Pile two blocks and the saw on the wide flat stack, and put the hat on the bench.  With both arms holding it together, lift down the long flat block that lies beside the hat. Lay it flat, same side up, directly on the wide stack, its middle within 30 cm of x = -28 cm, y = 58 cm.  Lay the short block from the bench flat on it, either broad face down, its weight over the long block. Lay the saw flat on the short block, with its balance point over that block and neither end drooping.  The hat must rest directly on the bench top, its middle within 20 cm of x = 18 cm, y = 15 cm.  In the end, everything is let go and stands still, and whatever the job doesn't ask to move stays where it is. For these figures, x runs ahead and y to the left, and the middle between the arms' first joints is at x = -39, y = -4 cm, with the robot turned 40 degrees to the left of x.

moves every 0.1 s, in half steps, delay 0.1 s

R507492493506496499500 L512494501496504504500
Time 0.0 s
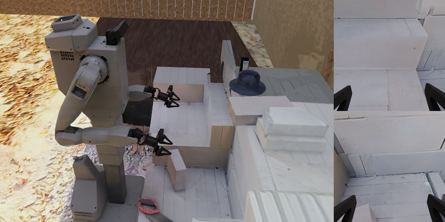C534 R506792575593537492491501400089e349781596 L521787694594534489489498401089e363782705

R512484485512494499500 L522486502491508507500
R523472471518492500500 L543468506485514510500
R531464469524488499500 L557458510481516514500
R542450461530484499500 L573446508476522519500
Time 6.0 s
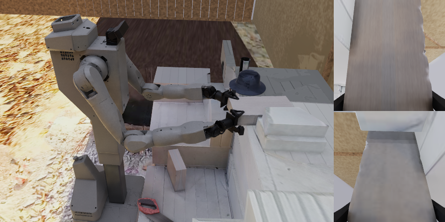C534 R606741584585500552501600498073e455768567 L604741617567497425499400503073e469769694

L500504500
L500504500
L500504500
L500504500
L500504500
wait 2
R500486500 L500488500
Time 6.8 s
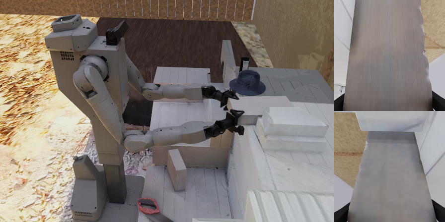C534 R606741584585500552501600498073e455768567 L604741617567497426499400503073e469769694

R500474500500500498490 L500476500500500498490
R500454498 L500456500500500496490
R500432498499500494490 L500438498499500494490
R500414498499500490490 L498418498499500490490
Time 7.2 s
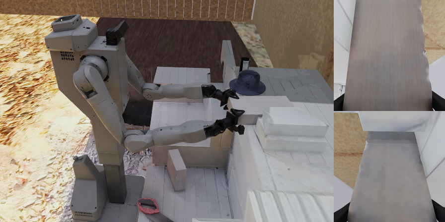C534 R606739585585502552499600498073e456767567 L604739617567499426502400502072e469769694

R500398498501500488490 L498404498499502486490
R500388498500500484490 L498394498498502482490
R500380498500500480490 L498384498498502480490
R498390498498500478490 L496398496498500478490
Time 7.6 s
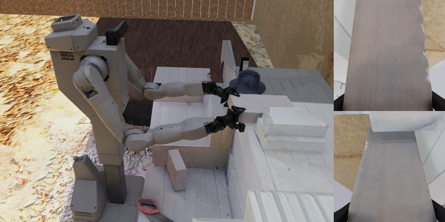C534 R606736585585505552494600499073e457766567 L604736617567504426506400500072e471768694

R498396498498500478490 L496406496496500476490
R498398496497498476490 L496412498496502476490
R498400496497498476490 L496412498496502476490
R498400496497498476490 L496410496494502477490
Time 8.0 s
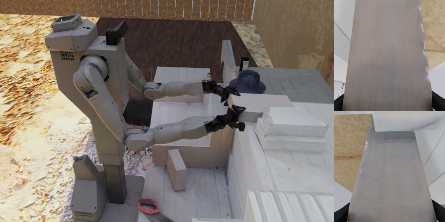C534 R606735585586506551493600500073e458766568 L604735617567505426507400499073e472767694

R498400496497498476490 L496410496494502477490
R498406496500498478490 L496418498492502479490
R498418496504498479490 L496422500494502479490
R498438498505500485490 L496438498494502485490
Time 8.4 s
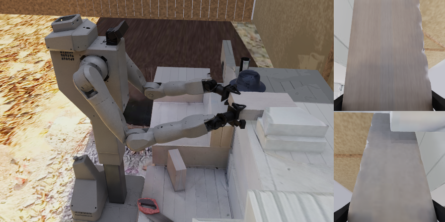C534 R606730585586504552498600496073e459765567 L605730617567502426502400499073e472767694

R498466498505500493490 L496464498495502492490
R500494498 L498492500
R502510500 L498506500
R502510500 L498508500
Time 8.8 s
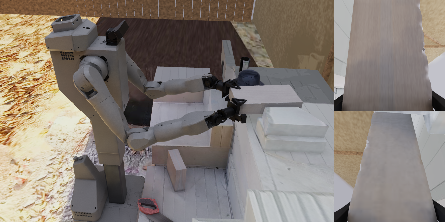C534 R606723585585500552503600495073e460764567 L604723617567498426496400500073e474765693

R500504498
R500496498 L500494500
R500492498 L500490500
R500490500 L500490500
